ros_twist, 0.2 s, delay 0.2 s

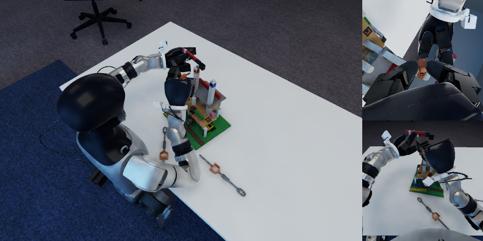R 321 27 248, 81 47 -36, 11 48 87, 12, tips -12 75 127, -12 95 124, -49 43 59. L 399 57 282, -16 -83 53, 98 -19 0, 5, tips 4 76 123, 6 88 129, 46 40 57. Camera -106 -358 794, 43 39 -81, 67 -74 0

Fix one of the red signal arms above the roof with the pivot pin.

right_twist: {linear: {x: 0.000, y: 0.000, z: 0.000}, angular: {x: 0.00, y: 0.00, z: 0.00}}
right_gripper: {position: 0.000}
right_thumb: {thumb_x: 0.000, thumb_y: 0.000, thumb_z: 0.000}
right_index: {index_x: 0.000, index_y: 0.000, index_z: 0.000}
right_middle: {middle_x: 0.000, middle_y: 0.000, middle_z: 0.000}
left_twist: {linear: {x: -0.002, y: -0.001, z: -0.019}, angular: {x: 0.01, y: 0.05, z: 0.00}}
left_gripper: {position: 0.000}
left_thumb: {thumb_x: 0.000, thumb_y: 0.000, thumb_z: 0.000}
left_index: {index_x: 0.000, index_y: 0.000, index_z: 0.000}
left_middle: {middle_x: 0.000, middle_y: 0.000, middle_z: 0.000}
